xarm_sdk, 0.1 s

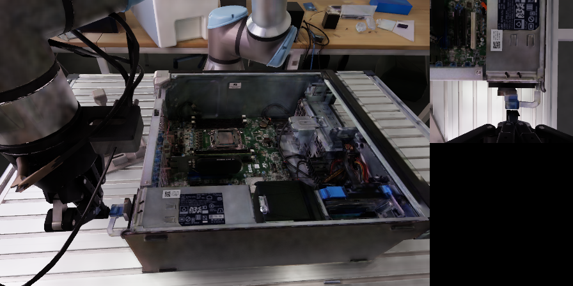R 590 -239 147, 0 1 -100, 100 0 0, 0. Camera 766 -94 464, -69 6 -72, 6 100 3
arm.set_servo_cartesian([590.3, -239.4, 147.3, 179.9, -0.4, 89.9])
arm.set_gripper_position(0)

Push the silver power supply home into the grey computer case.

arm.set_servo_cartesian([590.7, -234.9, 148.5, 179.8, -0.4, 89.9])
